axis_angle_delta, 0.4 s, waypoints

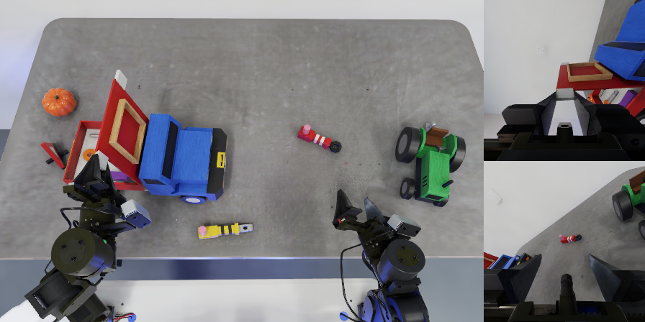R 235 -260 117, 95 17 -27, -3 -80 -59, 88. L 261 249 263, 99 13 -2, -1 -12 -99, 32. Camera 9 -5 835, 41 -1 -91, -1 -100 1

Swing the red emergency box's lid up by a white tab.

left position: -0.1 -1.5 0.2; rotation: 0.92 -0.07 -0.38 7.9; gripper: 2.1
